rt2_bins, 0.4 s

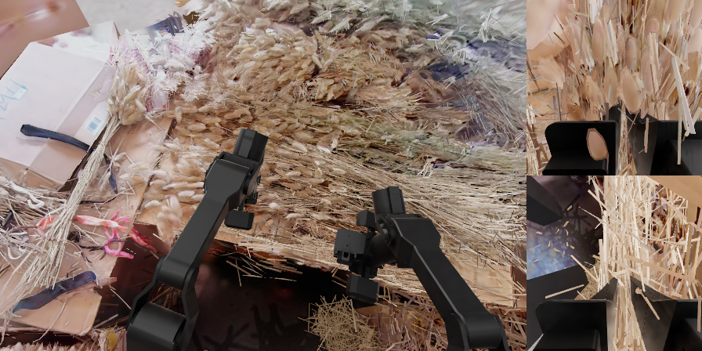R 305 -214 34, 7 23 -97, 93 -35 -2, 10. L 493 4 65, 35 -11 -93, 90 -25 36, 1. Camera 152 2 817, 44 -4 -90, -10 -100 0

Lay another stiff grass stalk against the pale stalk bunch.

0 128 128 128 128 128 128 241 125 129 134 128 128 127 255
